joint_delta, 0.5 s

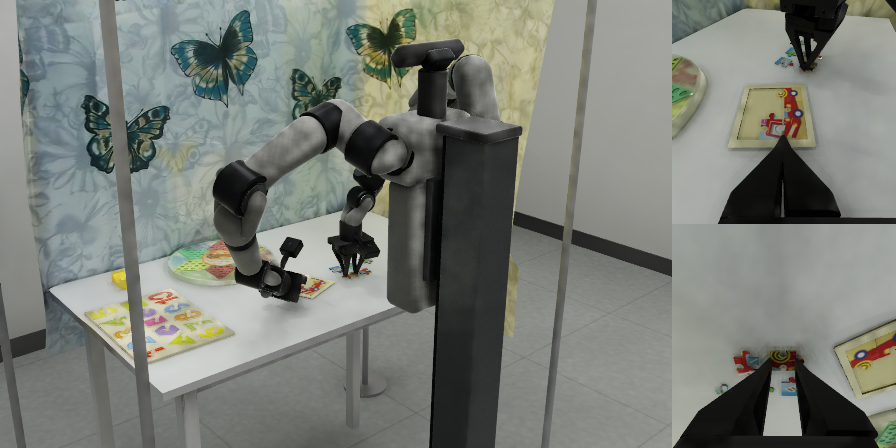R joints -75 30 -109 -102 -29 -1 -47, 293 -50 13, 0 0 -100, 19 98 0, 27. L joints -23 76 -73 -111 22 -20 -14, 281 126 16, 31 -79 -53, -94 -35 -3, 0. Camera -1113 1165 818, 72 -60 -34, -64 -77 0

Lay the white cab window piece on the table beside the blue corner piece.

R503501499497500510503514 L505499493508494519499500
